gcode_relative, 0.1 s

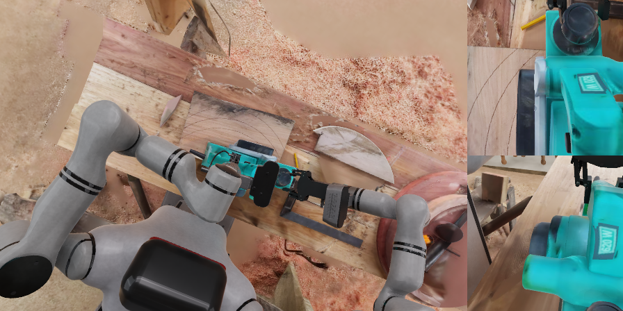R 249 -221 132, -20 67 -71, 96 29 0, 43. L 232 -45 179, 1 -8 -100, -99 -12 0, 34. Camera 322 -4 920, -8 -4 -100, 39 -92 0

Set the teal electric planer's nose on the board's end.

T1 G91 G1 X0.1 Y-1.8 Z0.4 A0.0 B0.0 C0.0 S0.0
T2 G91 G1 X0.3 Y-1.6 Z-0.5 A0.0 B0.0 C0.0 S33.6
